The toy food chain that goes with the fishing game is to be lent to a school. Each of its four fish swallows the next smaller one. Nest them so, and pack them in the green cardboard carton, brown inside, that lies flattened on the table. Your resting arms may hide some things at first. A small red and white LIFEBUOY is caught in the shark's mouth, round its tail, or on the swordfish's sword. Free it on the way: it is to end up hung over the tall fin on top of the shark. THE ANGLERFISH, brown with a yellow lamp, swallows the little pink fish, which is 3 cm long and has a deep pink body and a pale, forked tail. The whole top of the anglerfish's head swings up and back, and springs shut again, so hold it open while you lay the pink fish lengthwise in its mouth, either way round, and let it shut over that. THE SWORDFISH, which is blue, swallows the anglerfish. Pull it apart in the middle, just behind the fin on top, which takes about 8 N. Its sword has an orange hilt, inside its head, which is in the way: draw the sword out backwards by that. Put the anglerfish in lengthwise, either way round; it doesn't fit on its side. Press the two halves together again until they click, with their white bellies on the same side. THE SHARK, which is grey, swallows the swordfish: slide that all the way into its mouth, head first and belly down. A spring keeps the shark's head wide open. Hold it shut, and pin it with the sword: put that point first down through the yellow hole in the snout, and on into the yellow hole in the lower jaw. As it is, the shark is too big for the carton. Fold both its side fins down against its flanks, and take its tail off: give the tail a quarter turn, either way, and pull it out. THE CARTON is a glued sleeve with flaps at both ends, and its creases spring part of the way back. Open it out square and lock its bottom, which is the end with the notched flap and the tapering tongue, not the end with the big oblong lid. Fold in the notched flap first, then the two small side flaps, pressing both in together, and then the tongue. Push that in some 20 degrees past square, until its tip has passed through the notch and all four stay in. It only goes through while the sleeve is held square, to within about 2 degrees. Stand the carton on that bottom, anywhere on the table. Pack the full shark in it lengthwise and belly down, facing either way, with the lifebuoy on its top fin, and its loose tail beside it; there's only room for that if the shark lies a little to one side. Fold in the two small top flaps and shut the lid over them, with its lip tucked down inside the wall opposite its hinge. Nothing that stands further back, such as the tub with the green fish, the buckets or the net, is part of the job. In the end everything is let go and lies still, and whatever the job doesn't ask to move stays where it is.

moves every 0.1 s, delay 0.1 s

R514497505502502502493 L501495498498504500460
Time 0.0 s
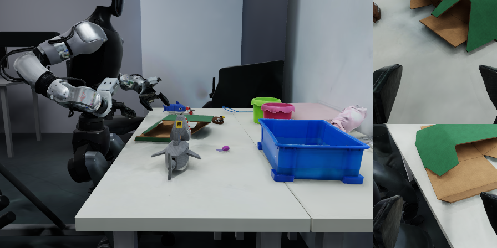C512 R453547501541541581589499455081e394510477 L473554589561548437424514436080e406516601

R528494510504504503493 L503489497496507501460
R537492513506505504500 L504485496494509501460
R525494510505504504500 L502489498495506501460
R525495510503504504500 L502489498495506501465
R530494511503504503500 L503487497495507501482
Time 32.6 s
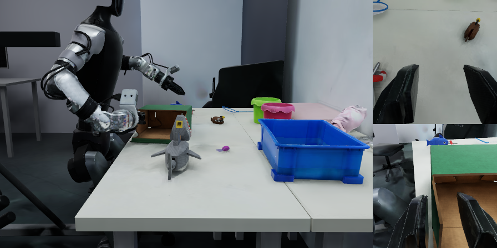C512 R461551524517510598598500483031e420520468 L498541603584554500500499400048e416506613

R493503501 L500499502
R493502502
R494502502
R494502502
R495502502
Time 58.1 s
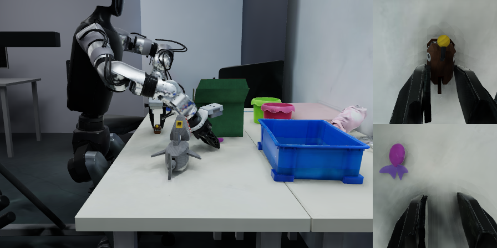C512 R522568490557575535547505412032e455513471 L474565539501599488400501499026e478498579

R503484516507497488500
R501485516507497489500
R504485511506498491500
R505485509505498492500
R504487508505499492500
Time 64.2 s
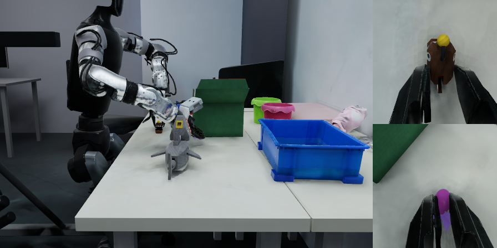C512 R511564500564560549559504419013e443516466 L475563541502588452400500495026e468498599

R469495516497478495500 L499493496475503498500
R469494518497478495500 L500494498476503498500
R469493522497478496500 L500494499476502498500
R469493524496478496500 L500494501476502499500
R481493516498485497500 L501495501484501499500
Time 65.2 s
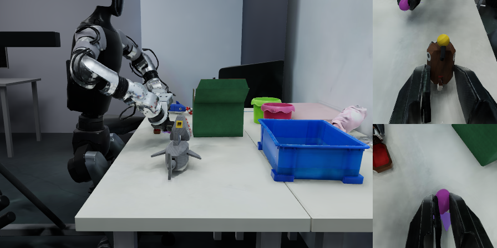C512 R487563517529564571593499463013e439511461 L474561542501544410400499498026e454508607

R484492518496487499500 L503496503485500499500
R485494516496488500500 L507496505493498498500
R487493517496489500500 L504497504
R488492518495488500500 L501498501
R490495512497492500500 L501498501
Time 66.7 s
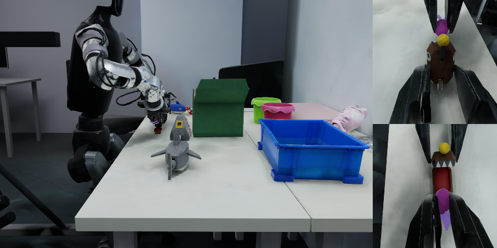C512 R474558532499575567600503499013e449512466 L474560542502530405400500498026e452513605

R501497502
R502496502
R503496502
R503496501501500497500
R503497501
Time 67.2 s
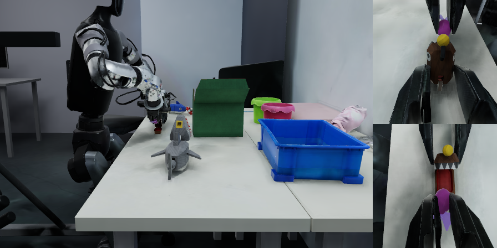C512 R473558532498575566600503500013e450512466 L474560542502530405400500498026e452513605

R503497501
R502498501
hold
hold
hold
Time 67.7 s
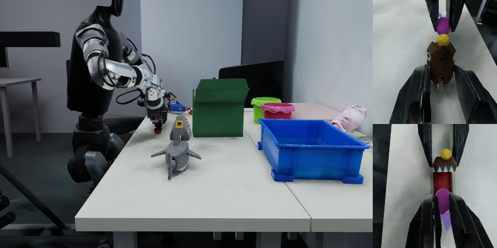C512 R474557533499575566600501500013e450512466 L474560542502530405400500498026e452513605

hold
R502505504500494500500
R503509509500488500500
R503514511500485500500
R501516510499484501500
R500515506499489501500
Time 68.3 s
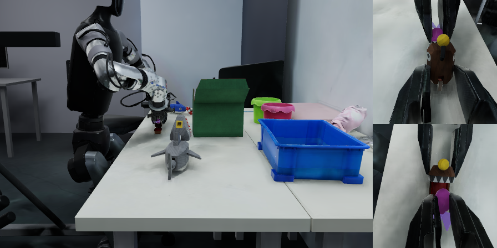C512 R475559537491574567599500513013e453513469 L474560542502530405400500498026e452513605

R499512503498495501500
R498510501
R498509502
R499507501
R499504500
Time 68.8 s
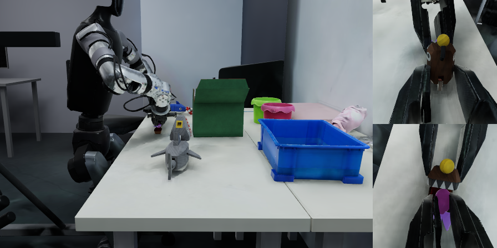C512 R475564538486575565598501520013e456515473 L474560542502530405400500498026e452513605

R498502500500500500514
R498502500500500500508
R498502500
hold
hold
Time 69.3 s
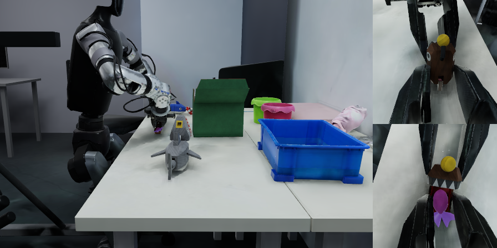C512 R475564538486575565598501520021e455515472 L474560542502530405400500498026e452513605

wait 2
R503485487
R505470474
R504473480
R501483496503499501500
R500493503
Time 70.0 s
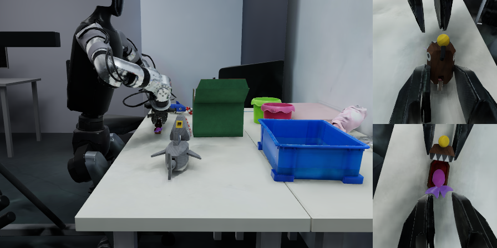C512 R477559531488576563598500519021e454510467 L474560542502530405400500498026e452513605

R501496501
R501497501
R502497501
R501498500
hold
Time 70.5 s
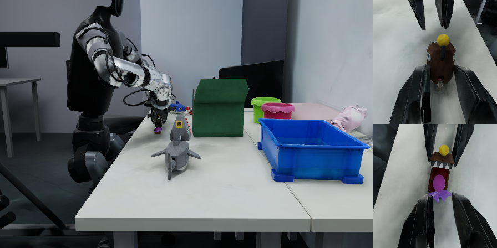C512 R476557532486575565598500520021e454510467 L474560542502530405400500498026e452513605

hold
hold
R507497487504502501540 L500500500506500500500
R514493475508504501540 L500501499511500500500
R519490466511506501527 L498502497514501500500
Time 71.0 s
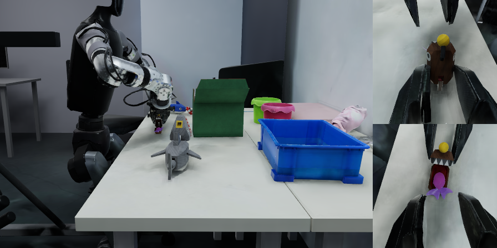C512 R478557529486573567598501519044e453510467 L475560543502534406400500497026e452512606

R515491478509504500508 L495504496510501501500
R515491478510504500500 L496503496510501501500
R517490474511505501500 L498502497513500500500
R521489465512507502500 L499502498515501500500
R516492474508505501500 L496502498511501501500
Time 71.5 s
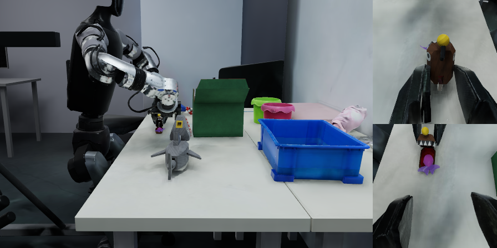C512 R484553517490562578599501512061e449508463 L475560542502550414400500497026e455505608

R509496486504503500500 L496504498514500501500
R502499496 L498504498518500500500
L499503497522500500500
L497505498524499501500
L496505498524499501500
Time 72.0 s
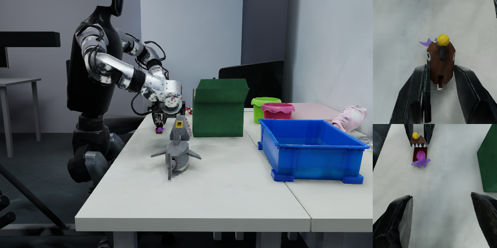C512 R487552512492558581600501509061e448508463 L475561540502570429400502498026e460500606

L497505500525499501500
L498506502525499501500
L500504502525499501500e522506469
L501504503525499501500e520508465
L504503503525498499500
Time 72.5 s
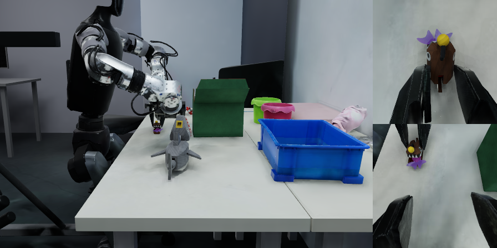C512 R487552512492558581600501509061e448508463 L473563538500591458400500500026e471500595

L506504503525498498500
L505506505525497499500
L506504506517497499515
L505502506508497499515
L504500504503499499509
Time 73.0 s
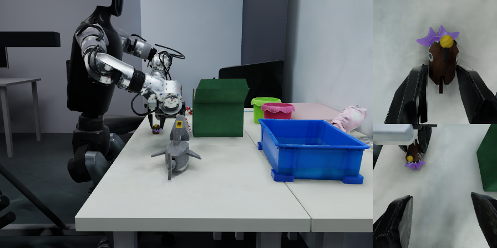C512 R487552512492558581600501509061e448508463 L473565538501599487400501499031e476503579

L503499499
L504499498
L504498498
L503498498
L502490499
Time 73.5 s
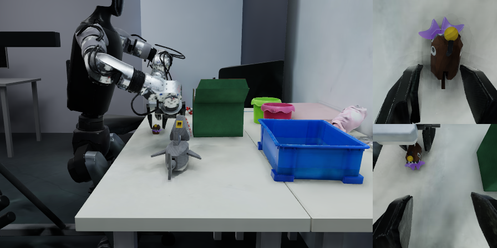C512 R487552512492558581600501509061e448508463 L474565539501599490400501498040e476503579

L501483500
L499480501e506478502
L498483501e506477502
L496488501
L493493502
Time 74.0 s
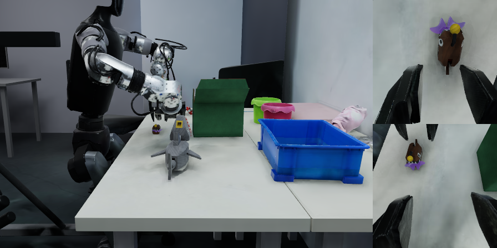C512 R487552512492558581600501509061e448508463 L476559539504599490400504498040e478497579

L497493502
L499492501
L499492500e502486501
L499492500e502485501
L498494501
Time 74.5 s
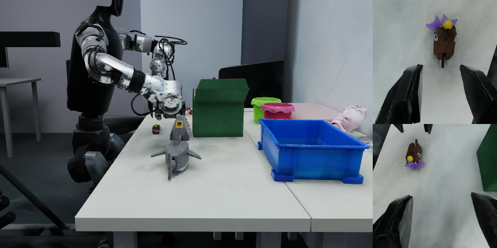C512 R487552512492558581600501509061e448508463 L475555540503599490400503499040e479493579

L496498501
L498499501
hold
hold
hold
